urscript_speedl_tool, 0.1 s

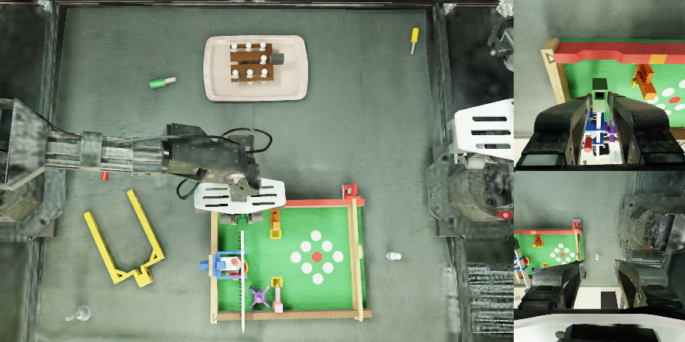R 293 520 117, 0 100 -1, 100 0 1, 35. L -15 780 53, 3 96 -28, 100 -2 4, 16. Camera 858, 2 98 18, 100 -2 0

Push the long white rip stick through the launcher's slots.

speedl(in_tool([0.000, 0.000, 0.000, 0.00, 0.00, 0.00]), a=5) # right
rq_move(75) # right
speedl(in_tool([-0.029, -0.002, 0.009, 0.00, 0.00, 0.00]), a=5) # left
rq_move(255) # left
